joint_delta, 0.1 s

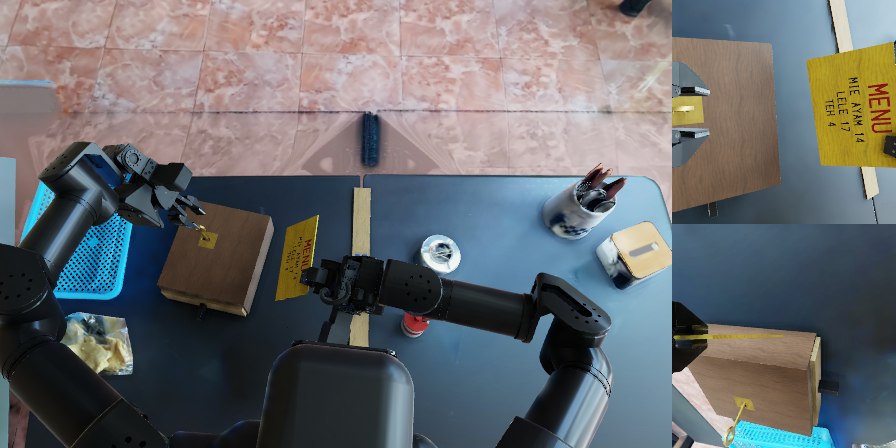R joints -58 -36 89 -115 41 0 45, 375 80 191, 26 60 -75, 1 78 62, 2. L joints -79 57 -101 -62 32 -17 -79, 485 336 216, -14 -51 -85, -97 25 1, 25. Camera 40 -1 1257, 40 2 -92, 8 -100 1

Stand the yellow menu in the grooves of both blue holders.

R454490509490477467591498 L500500500500500500500501
